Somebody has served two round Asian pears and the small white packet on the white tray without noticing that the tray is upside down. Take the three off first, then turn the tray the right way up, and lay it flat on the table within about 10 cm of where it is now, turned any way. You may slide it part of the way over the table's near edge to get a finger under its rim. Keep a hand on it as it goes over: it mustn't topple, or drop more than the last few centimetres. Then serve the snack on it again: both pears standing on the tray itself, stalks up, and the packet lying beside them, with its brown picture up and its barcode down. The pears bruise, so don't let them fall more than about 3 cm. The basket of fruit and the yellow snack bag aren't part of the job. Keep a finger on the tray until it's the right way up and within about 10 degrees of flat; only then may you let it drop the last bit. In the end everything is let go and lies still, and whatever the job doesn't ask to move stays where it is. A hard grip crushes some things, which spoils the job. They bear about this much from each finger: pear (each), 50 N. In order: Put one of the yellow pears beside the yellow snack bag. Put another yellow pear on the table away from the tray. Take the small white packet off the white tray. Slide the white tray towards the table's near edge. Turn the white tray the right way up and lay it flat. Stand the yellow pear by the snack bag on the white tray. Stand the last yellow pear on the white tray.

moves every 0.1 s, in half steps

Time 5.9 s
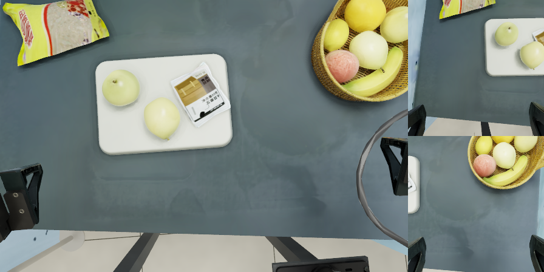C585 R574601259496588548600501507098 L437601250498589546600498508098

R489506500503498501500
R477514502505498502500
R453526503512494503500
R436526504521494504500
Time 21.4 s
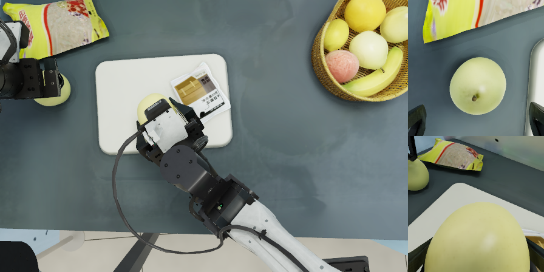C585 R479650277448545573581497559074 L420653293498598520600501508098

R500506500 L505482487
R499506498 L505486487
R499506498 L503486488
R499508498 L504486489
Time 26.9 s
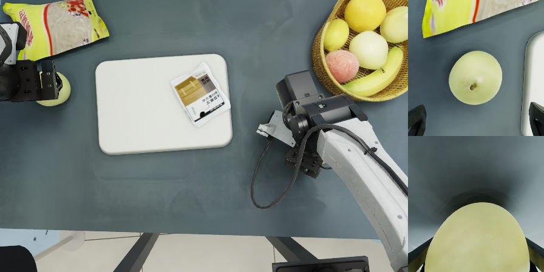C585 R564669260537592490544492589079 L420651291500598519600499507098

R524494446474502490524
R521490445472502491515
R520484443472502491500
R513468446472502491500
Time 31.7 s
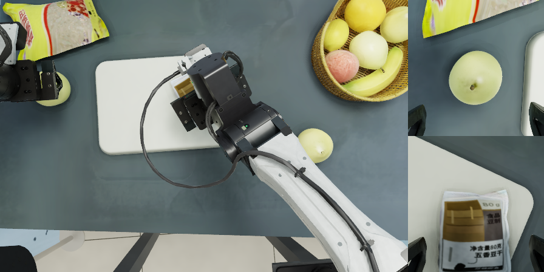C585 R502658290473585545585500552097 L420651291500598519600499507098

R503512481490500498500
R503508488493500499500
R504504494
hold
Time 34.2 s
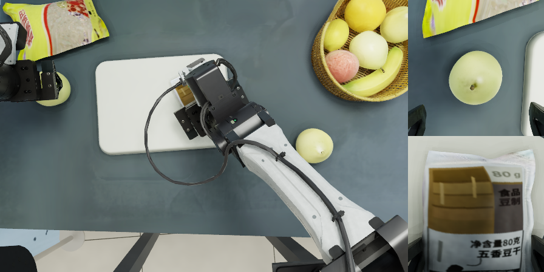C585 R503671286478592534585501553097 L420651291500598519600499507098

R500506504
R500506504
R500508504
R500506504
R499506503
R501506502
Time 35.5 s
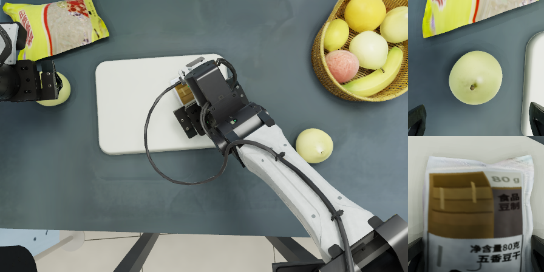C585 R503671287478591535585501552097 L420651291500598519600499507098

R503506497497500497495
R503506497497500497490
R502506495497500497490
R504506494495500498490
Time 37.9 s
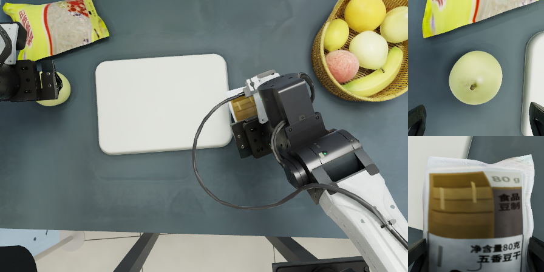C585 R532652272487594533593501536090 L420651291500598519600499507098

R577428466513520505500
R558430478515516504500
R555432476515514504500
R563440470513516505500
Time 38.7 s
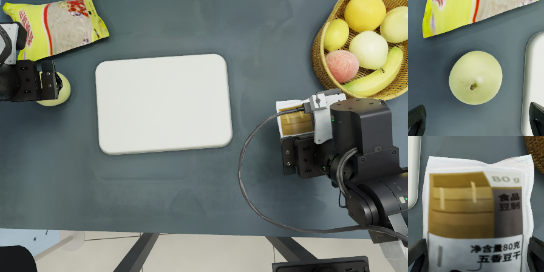C585 R552644263493593535598500518090 L420651291500598519600499507098

R577452457512516501500 L523492518
R582452453514520502500 L541492528505498502500
R579456452514518502500 L566498534503500503500
R571464453513516501500 L576502538503500503500
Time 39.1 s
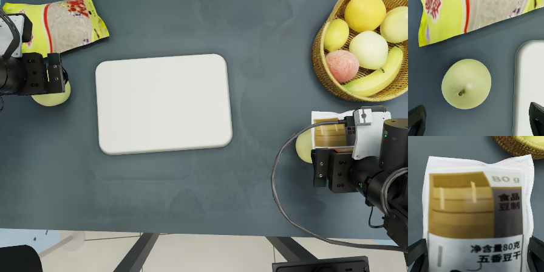C585 R566642256498593536600500504090 L426648294499598522600500507098

R570472456513518499500 L580502543506500504500
R571480457513518499500 L577504545508496503500
R569484458513518499500 L573508546509494505500
R567492464514520498500 L577510549512494503500
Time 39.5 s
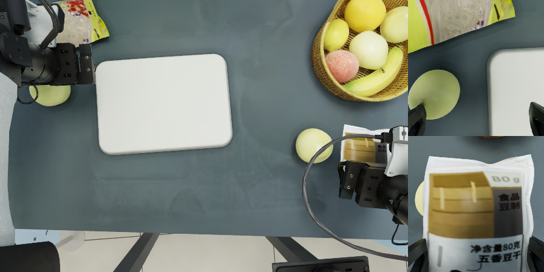C585 R579644249503594535599501489090 L438649299498597523600500506098

R561500470516520497500 L580512552514494502500
R557504477516520497500 L578512548514496502500
R555510491519522494500 L581518545514496502500
R554512504523524492500 L583520544516494502500
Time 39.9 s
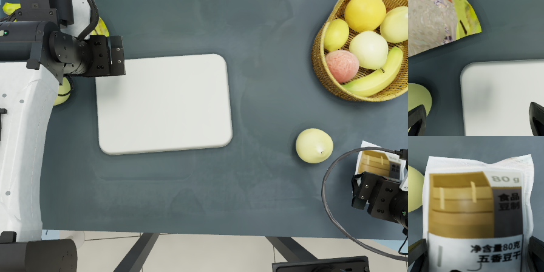C585 R587651241506595530597502475090 L451650304498596528600501506098

R552516509526524489500 L585522543516494502500
R549516517526524489500 L582528536513494501500
R546510523527524486500 L571536527511494500500
R542502530527522486500 L557538520509494500500
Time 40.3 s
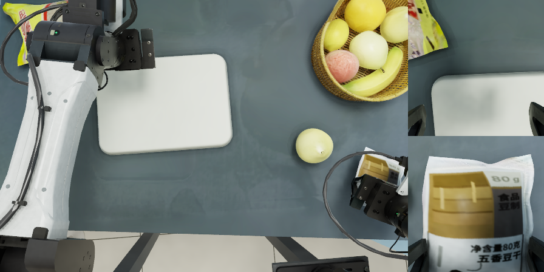C585 R591660239509595530594502465090 L464651308498594534600500506098

R540498530525520487500 L545536517507494501500
R539494529522520486500 L537532514507496501500
R536488528522518486500 L532532512505496502500
R535484524520516487500 L528530509
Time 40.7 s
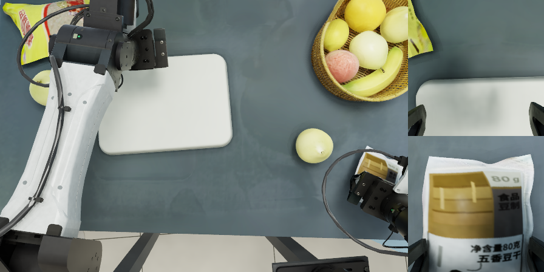C585 R593665240511595530591503459090 L468653310498593536600499507098

R533484525520514487500 L526530510505498502500
R532484523518514487500 L526530508
R529486522518514486500 L525532506
R531484521518514486500 L527530506
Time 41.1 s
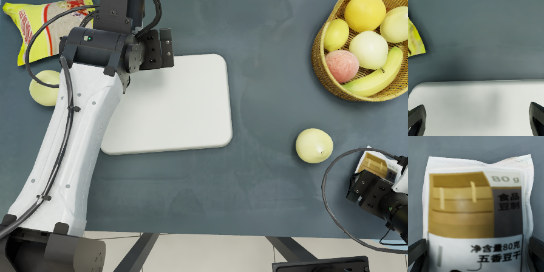C585 R594667240512594530590502456090 L471654310498593538600499508098

R529480522518512486500 L522530505
R528474523518510487500 L519530503
R526472524518508487500 L512528503
R525470522517506488500 L510526502
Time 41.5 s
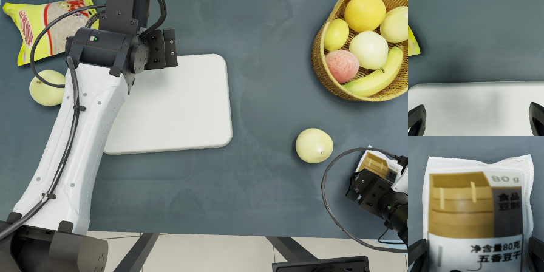C585 R594668240514594531589502454090 L472654311498592538600499508098

R524472520517506488500 L510524502
R522470519517506488500 L510524502
R521472517515506489500 L509522500
R515476513511504491500 L507514501
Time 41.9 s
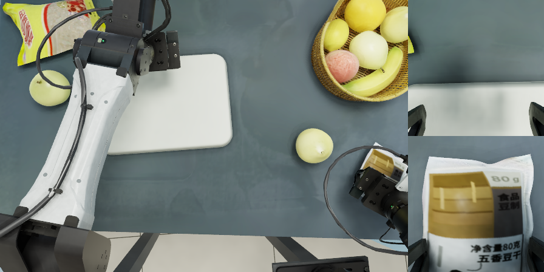C585 R596666242517592535588501452090 L473657310497593538600500508098

R510486507506502495500 L503504501
R504492505
R502496504
R501496502
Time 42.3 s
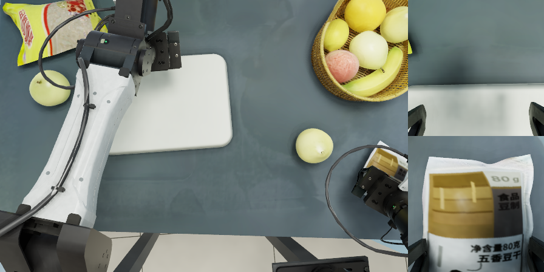C585 R597665242519591536588501452090 L473658311497592538600500508098

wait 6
L500500504
L500502511497500499500
L500510524495500498500
L499516538492500497500
L497522538488502499500
L494528531484502498500
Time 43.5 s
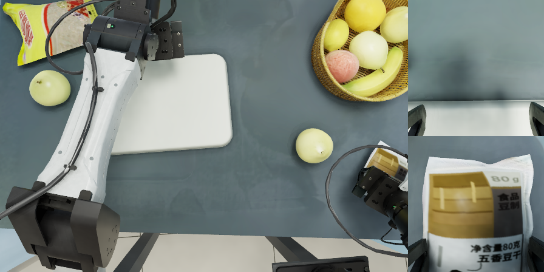C585 R597665242519591537587501452090 L475661318497593537600500508098

L494536520481502497500
L491542515480502496500
L486548504483502497500
L487550499485502496500
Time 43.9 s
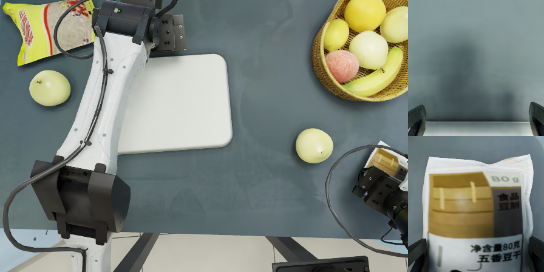C585 R598665242519591537587501452090 L475668322496594533600502509098

L489542494489504496500
L492536497491504495500
L495530498496504495500
L495536498496504495500
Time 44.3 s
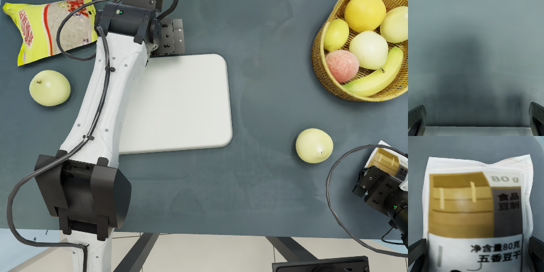C585 R598664243519591537587501452090 L474672321495595530600502509098

L493536499496504495500
L495526502498504495500
L496518500499504494500
L495518494498504495500
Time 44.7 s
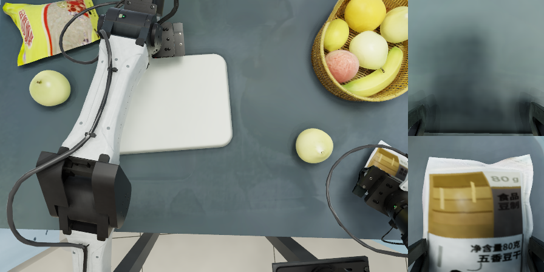C585 R598664243519591537587501452090 L474675321496595529600502508098

L496514480496502495500
L498502475498504495500
L502504455493502494500
L504504439487502495500
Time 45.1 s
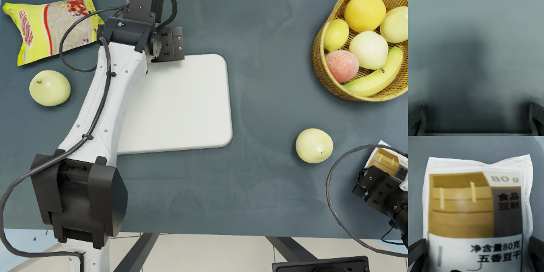C585 R598664243519591537587501452090 L474676319497595532600500509098

L507504418479500496500
L507506407472500497500
L513506398470500496500
L520504388465502496500
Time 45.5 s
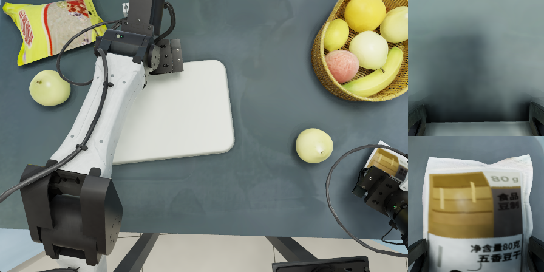C585 R598664242519591537588501452090 L473676311496596527599501511098

L524504378465502496500
L528504371467502495500
L530504366472502495500
L533502367476504495500
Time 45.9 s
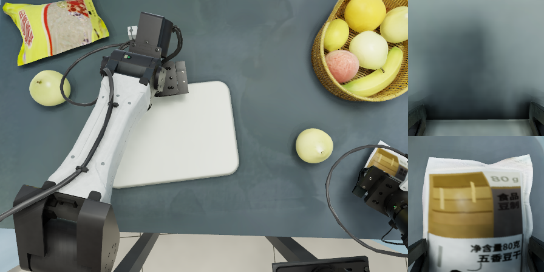C585 R598664242519591537588501452090 L476676296496598520599501512098

L535502373480504496500
L536500379485504496500
L537500387487504495500
L535500392489504494500
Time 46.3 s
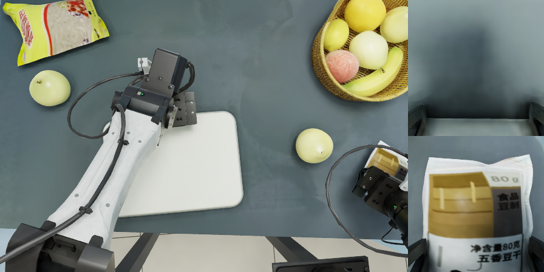C585 R598664242519591537588501452090 L481676281497599517599502510098

L534498399491504495500
L532498400491502495500
L532498405489502496500
L527496409489502496500
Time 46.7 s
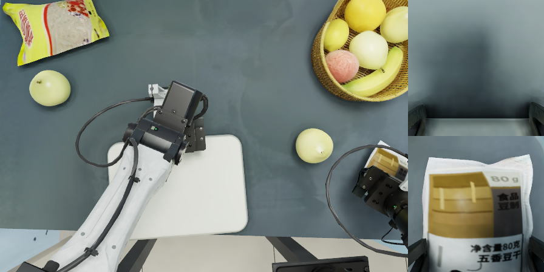C585 R598664242519591537588501452090 L486676268497599516600501508098

L522496418492502497500
L518496422492502497500
L512496438492500497500
L507494451492500497500
